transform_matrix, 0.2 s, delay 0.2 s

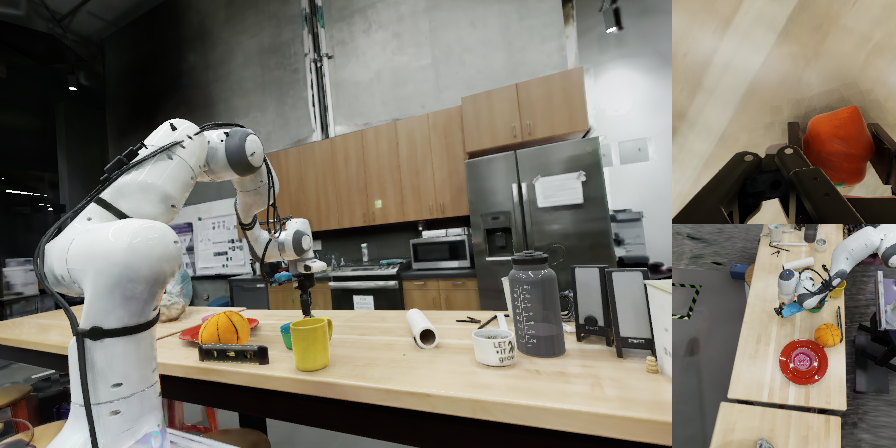R 666 93 20, 0 0 -100, 86 51 0, 46. Camera -299 -553 291, 89 46 4, 46 -88 -11
matrix: -0.507 0.862 0.004 0.666 0.862 0.507 0.000 0.093 -0.002 0.003 -1.000 0.020; gripper: 0.046

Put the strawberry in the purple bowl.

matrix: -0.507 0.862 -0.005 0.663 0.862 0.507 0.000 0.093 0.002 -0.004 -1.000 0.051; gripper: 0.006
